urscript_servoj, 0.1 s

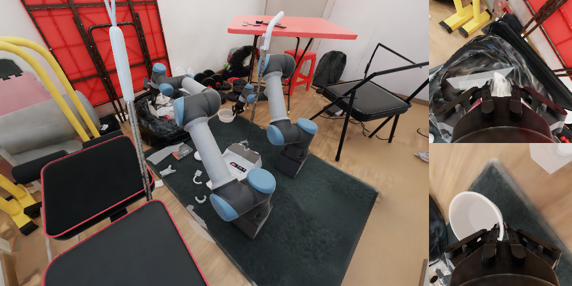R joints -219 -41 96 -148 -69 7, 648 -485 50, 26 26 -93, -66 -66 -36, 8. L joints -199 -31 37 -120 -76 -70, 955 136 324, 45 10 -89, 74 -60 31, 38. Camera -135 694 943, 49 -56 -67, -75 -66 1
servoj([-3.8172, -0.7123, 1.6820, -2.5793, -1.2041, 0.1181]) # right
rq_move(230) # right
servoj([-3.4681, -0.5469, 0.6529, -2.0965, -1.3276, -1.2168]) # left
rq_move(140) # left

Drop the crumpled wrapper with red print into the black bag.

rq_move(255) # right
servoj([-3.4701, -0.5394, 0.6503, -2.0940, -1.3259, -1.2187]) # left
rq_move(255) # left
